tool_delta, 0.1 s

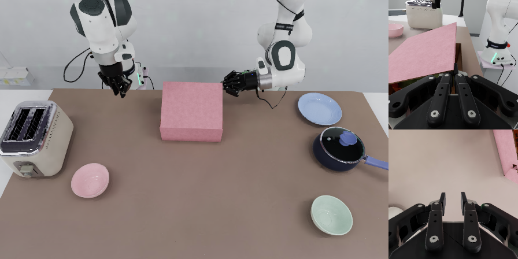R -279 698 667, -1 100 -1, 90 1 -44, 28. L 112 742 757, -97 24 0, -2 -7 100, 4. Camera 900, 1 81 58, 100 -2 0

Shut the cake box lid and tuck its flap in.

R500500500500500500501 L476498507509497529496
